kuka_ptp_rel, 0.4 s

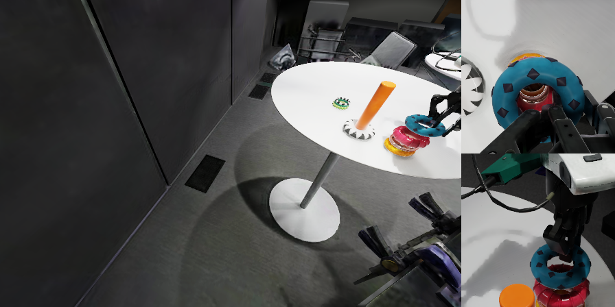R joints -59 12 29 -145 -15 154 -124, 403 -215 107, -1 -1 -100, -95 -32 2, 29. Camera 282 521 452, 62 -29 -73, -42 -91 0

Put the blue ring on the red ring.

PTP_REL {A1 1.49, A2 1.82, A3 -1.74, A4 -0.09, A5 -3.21, A6 1.92, A7 2.40}
GRIP(0.0)
